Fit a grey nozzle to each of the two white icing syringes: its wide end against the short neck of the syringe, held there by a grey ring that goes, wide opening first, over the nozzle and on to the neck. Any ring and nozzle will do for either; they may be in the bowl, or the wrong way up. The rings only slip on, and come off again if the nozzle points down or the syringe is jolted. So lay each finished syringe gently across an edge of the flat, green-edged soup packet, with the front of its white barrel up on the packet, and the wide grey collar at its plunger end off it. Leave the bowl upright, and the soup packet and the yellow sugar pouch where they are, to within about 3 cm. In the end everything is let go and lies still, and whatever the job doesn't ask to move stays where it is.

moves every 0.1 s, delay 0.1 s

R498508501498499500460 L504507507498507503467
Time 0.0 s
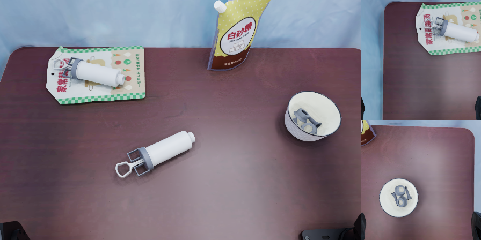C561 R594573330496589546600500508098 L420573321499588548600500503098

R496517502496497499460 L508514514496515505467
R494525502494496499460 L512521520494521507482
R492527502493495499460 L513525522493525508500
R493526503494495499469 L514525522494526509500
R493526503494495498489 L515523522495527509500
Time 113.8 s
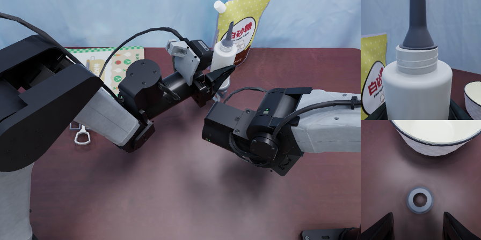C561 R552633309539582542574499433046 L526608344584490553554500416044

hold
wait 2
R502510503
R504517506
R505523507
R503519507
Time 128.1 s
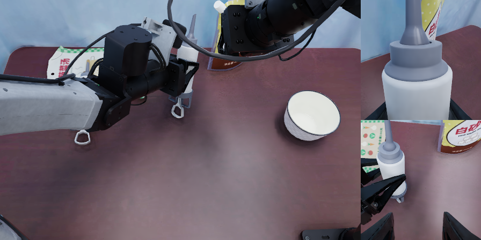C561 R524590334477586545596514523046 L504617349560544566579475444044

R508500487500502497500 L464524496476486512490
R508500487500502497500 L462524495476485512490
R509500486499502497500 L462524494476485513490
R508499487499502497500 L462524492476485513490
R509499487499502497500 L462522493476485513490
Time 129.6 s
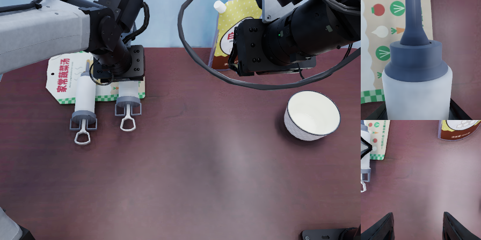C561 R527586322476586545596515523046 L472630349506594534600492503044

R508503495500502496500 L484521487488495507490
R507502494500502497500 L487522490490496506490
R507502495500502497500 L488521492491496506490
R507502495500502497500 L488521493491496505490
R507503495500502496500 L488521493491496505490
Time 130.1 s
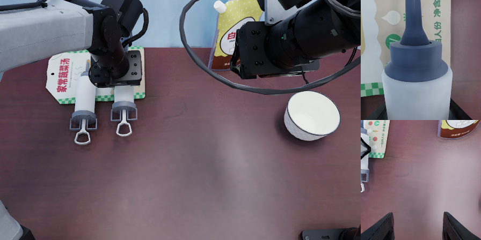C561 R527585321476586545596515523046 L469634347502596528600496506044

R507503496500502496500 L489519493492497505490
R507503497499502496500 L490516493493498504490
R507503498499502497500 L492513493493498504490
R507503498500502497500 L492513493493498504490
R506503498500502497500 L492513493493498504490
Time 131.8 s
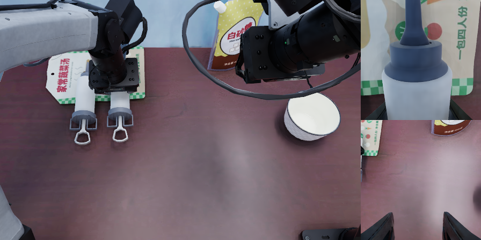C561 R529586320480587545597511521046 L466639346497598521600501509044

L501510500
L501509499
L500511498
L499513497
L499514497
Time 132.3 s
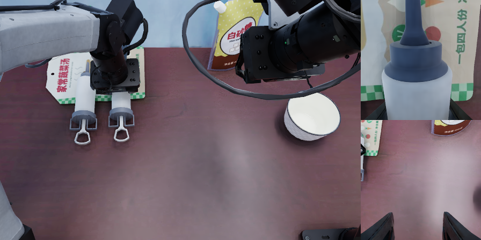C561 R529586320480587545597511521046 L467640347498598522600500509044

L499515496
L500514497
L499516497
L500517497
L500519496
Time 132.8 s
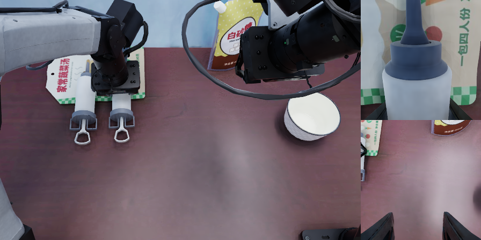C561 R529586320480587545597511521046 L467642347498597522600500509044

L500500500500500500500
L500500500
hold
hold
hold
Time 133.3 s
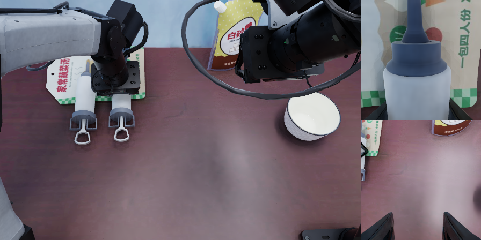C561 R529586320480587545597511521046 L467642347498597523600500509044

L500500500500500500522
L500500500500500500522
L500500500500500500513
hold
hold
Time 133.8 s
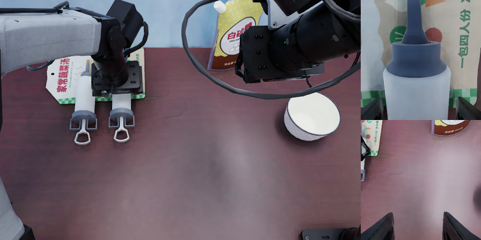C561 R529586320480587545597511521046 L467642347498597523600500509065

hold
L500486500
L500470501
L500455504
L499446505
L497441504
L495439502
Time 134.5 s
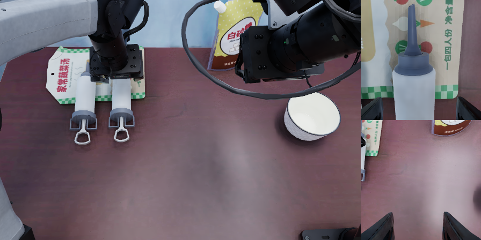C561 R529586320480587545597511521046 L468628351498597524600500510065

L495456496
L495477490497501501500
L495496485495502502500
L497498488497502501500
L499497493
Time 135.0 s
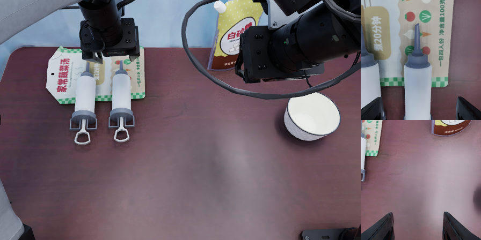C561 R529586320480587545597511521046 L467618352497597523599500511065

L500497495
L500497495
L500496496
L500495498
L501496499
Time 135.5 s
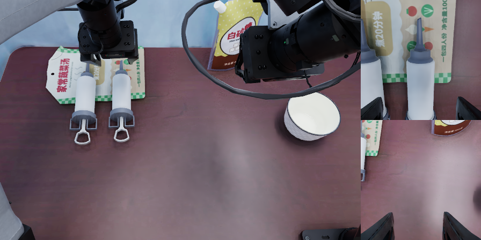C561 R529586320480587545597511521046 L466618351497597522600501509065

hold
hold
L501502500
L502501501
L502501501
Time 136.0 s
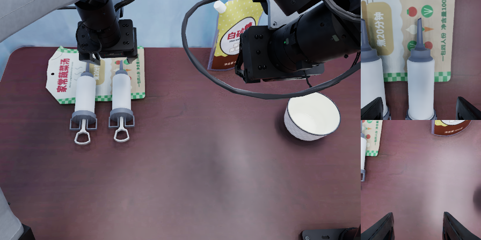C561 R529586320480587545597511521046 L466617350497597523600501509065

L502501501
L501501501
hold
hold
hold
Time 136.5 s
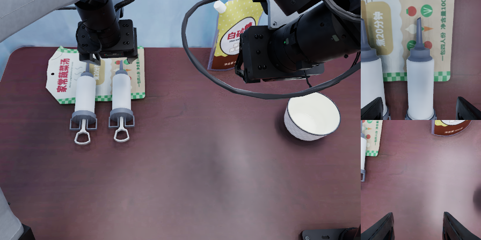C561 R529586320480587545597511521046 L466617350498597523600500509065

hold
hold
hold
hold
hold
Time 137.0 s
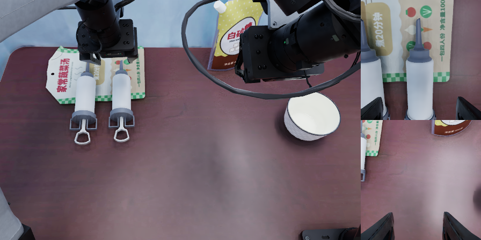C561 R529586320480587545597512521046 L466617351498597523600500509065

done
